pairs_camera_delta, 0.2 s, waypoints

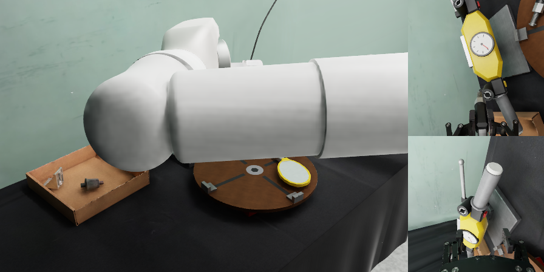R 172 -108 1151, -88 18 44, 35 87 34, 59. L -53 -79 954, -18 16 97, 23 96 -12, 18. Camera 613, 0 -87 -50

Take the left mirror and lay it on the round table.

R: position x=-4 y=+7 z=-34 rotation rx=+4.9 ry=-2.4 rz=-3.7 grip=-5 | L: position x=+2 y=+1 z=+0 rotation rx=+5.5 ry=-1.5 rz=-19.1 grip=-18
